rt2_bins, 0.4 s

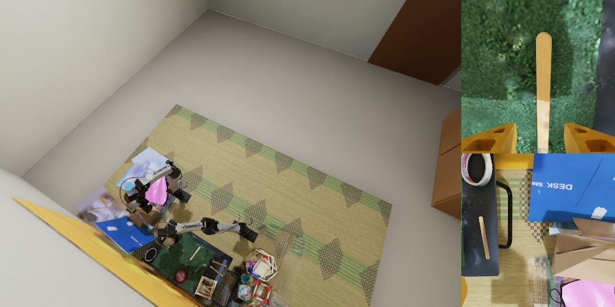R 272 -351 308, 48 1 -88, 0 -100 -1, 94. L 300 -103 52, 12 -3 -99, -8 -100 2, 29. Camera 327 378 1814, -42 -24 -87, -49 87 0

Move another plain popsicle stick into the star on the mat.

0 128 128 128 128 128 128 0 128 127 115 130 127 127 175
